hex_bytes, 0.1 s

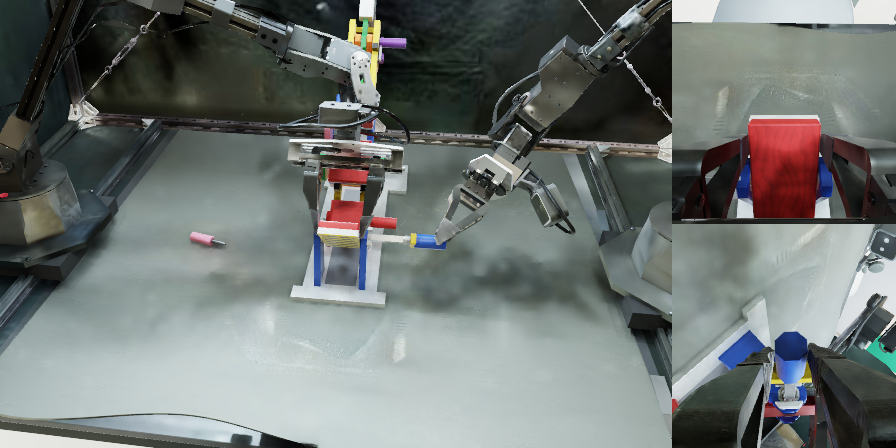R 140 499 705, -58 61 -53, -9 -70 -71, 18. L 5 477 695, -11 71 -70, -99 -1 14, 51. Camera 587, 0 56 83, 100 0 0

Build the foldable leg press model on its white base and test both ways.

7F180380E800800800D74800800800800800800D5A
